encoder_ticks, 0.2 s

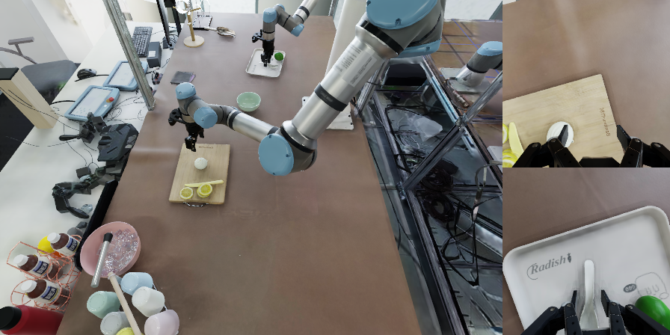R joints 33 -97 108 -61 112 94, 332 -444 24, 0 0 -100, -49 -87 0, 45. L joints -53 -129 -69 -105 -125 -32, 657 321 78, 1 0 -100, -27 -96 0, 88. Camera 375 1112 1012, 2 -58 -81, -100 -4 1
2426,949,3271,1351,3323,3117,45,1440,578,1261,859,631,1687,88

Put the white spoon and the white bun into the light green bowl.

2427,949,3271,1351,3323,3117,44,1413,655,1202,857,617,1713,88
